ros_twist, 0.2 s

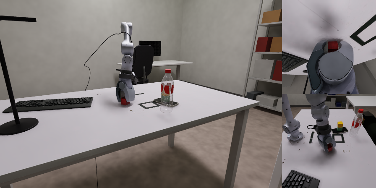R 268 -143 25, 11 -17 -98, 85 53 0, 48. Camera 1114 -517 334, -83 48 -28, 50 87 0

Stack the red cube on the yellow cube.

twist: {linear: {x: 0.001, y: 0.000, z: -0.002}, angular: {x: 0.02, y: 0.01, z: 0.00}}
gripper: {position: 0.003}
